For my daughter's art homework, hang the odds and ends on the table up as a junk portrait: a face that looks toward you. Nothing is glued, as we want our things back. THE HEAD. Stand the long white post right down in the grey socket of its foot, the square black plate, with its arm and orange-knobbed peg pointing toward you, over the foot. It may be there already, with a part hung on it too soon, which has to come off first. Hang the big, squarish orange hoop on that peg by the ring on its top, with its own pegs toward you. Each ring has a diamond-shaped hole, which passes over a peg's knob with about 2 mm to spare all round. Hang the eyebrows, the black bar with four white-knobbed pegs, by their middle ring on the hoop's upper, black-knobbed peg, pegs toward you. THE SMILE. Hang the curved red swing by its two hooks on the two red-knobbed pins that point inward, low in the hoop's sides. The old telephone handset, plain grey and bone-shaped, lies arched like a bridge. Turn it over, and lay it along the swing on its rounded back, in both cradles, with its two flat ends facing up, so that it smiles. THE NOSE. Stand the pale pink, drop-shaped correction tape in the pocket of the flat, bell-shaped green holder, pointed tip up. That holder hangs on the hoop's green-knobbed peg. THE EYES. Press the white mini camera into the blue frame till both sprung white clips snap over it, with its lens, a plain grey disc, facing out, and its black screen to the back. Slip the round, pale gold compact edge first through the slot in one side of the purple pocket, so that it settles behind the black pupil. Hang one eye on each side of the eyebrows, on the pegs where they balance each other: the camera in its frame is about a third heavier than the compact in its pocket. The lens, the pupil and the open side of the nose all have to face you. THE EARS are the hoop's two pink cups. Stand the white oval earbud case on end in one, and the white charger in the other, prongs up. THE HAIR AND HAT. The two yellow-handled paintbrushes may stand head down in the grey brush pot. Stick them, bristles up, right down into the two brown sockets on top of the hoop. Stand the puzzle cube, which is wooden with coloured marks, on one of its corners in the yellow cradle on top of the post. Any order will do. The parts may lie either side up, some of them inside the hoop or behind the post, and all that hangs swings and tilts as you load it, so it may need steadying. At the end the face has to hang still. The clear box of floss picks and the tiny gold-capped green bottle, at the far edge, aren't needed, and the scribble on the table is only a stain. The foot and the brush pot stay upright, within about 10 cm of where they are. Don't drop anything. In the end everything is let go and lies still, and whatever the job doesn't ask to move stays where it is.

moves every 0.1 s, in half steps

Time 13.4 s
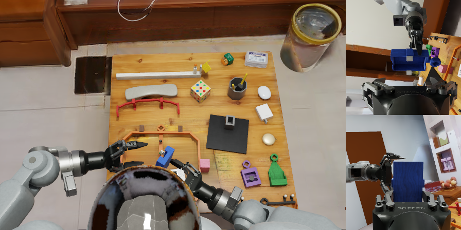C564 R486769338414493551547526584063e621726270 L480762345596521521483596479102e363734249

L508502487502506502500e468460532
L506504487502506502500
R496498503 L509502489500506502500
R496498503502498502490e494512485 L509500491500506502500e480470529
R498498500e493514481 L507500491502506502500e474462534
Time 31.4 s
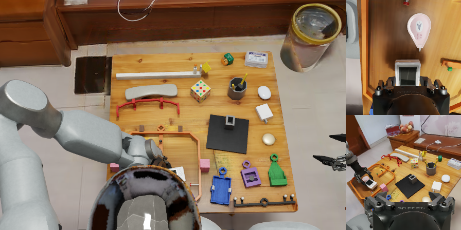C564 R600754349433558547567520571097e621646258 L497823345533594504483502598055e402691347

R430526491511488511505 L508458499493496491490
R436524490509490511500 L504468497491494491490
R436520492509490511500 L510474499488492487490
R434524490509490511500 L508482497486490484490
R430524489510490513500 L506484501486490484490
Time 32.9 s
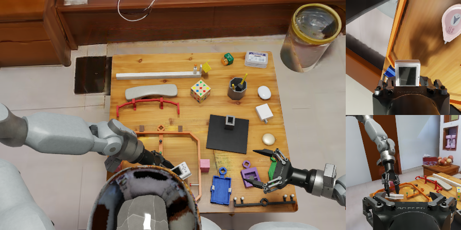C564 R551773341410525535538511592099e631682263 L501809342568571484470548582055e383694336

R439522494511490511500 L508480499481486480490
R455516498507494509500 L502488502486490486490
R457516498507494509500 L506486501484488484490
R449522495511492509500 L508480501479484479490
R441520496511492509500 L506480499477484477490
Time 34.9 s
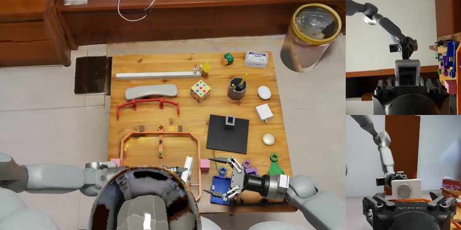C564 R520785337402502520520497598099e622724261 L509788339599489506511599508055e376726317

Re487520477 L502490502493494491490
L504488501491492489490
L505488495488494487490
L506486497488494487490
Re487518481 L502492500493494493490
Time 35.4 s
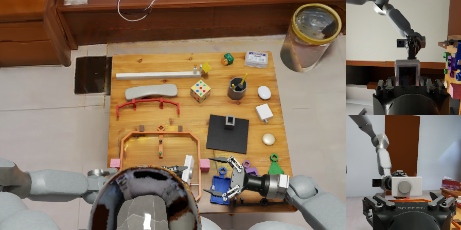C564 R520785337402502520520497598099e621727258 L510785339597481513519598500055e377730314

Re487518481 L502496500
L500494502
L500494502
L500496500
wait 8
R486500504500498502500
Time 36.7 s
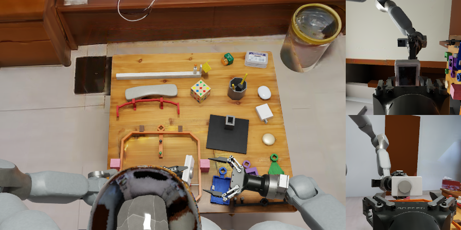C564 R520785337402502520520497598099e619728256 L510785339597480514520598500055e377731314

R472498506503496506500
R467496510503496506500
R471500510e468544488
R477500509502500502500e467542482
R489496508
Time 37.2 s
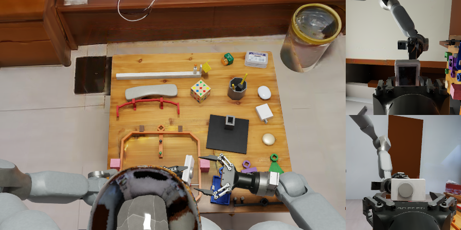C564 R512785338402498517517496598099e613738255 L510785339597480514520598500055e377731314

R491498505
R488500504
R486498504e478524487
R489496506e476526485
R489496506
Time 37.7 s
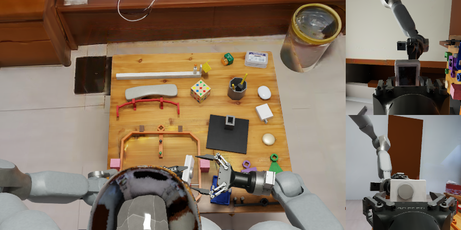C564 R509785339402498517517496598099e610741253 L510785339597480514520598500055e377731314

R490498503
R490498503
R494498503e487514494
R496498503e487512494
hold
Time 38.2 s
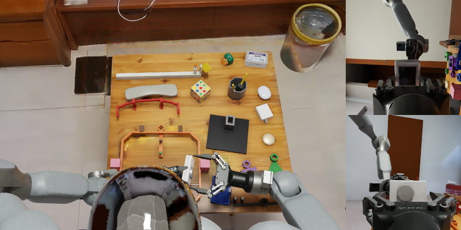C564 R508784339402498518518496598099e608743252 L510785339597480514520598500055e377731314

hold
hold
R500500500500500502460
R500500500500500502460
R502502502500500500460
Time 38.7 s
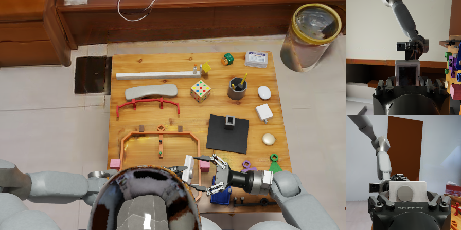C564 R508784339402497518518496598086e607744251 L510785339597480514520598500055e377731314

R502502500500500500460
R502502500500500500460
R502502500500500500460
R498502502500500500514
R496504503500500500506
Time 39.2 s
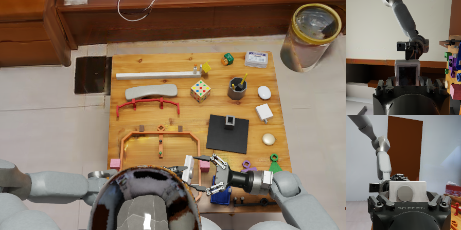C564 R508784339402497517518496598089e607744251 L510785339597480515520598500055e377731314

R496504501
hold
hold
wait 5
R500500502500500500460
R500500502500500500460
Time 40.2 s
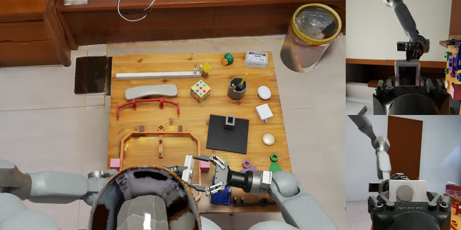C564 R507785339402497518518496598086e607744252 L510785339597480515520598500055e377731314

R500500500500500500460
R500500500500500500460
R500500500500500500460
hold
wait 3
L500500500500502500514
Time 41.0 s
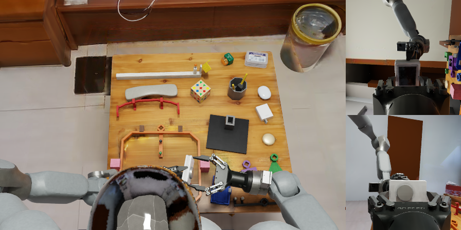C564 R507785339402497518518496598086e607744252 L510785339597480514520598500055e377731314

L500500500500502500512
L500500500500500500510
hold
hold
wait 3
R523504503493504495490 L481506496
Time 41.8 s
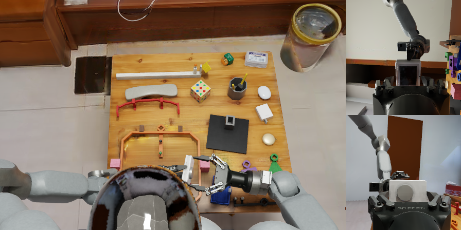C564 R508785340402498518518497598086e608743251 L509784340597480514520598500065e377730314

R544510510489508489490 L463508493
R560514512488512485490 L453512492
R568516513488514483490e525460475 L455514494
R558514509488510485490e519466477 L463512493
R558512511488512485490 L451504496497494506500
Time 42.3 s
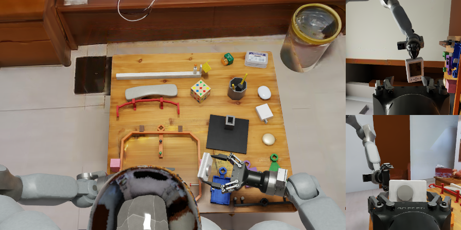C564 R523789343405513528529505596086e614734248 L499786338597481515519598500065e372727310

R564512514486512482490 L438494502495490511500
R562512510487510481490 L440488502495490509500e450462454
R556508511490510483490 L444482503497490508500e451460450
R555510507487510481490 L436480502495488511500
R556508509489508479490 L434478505495486511500
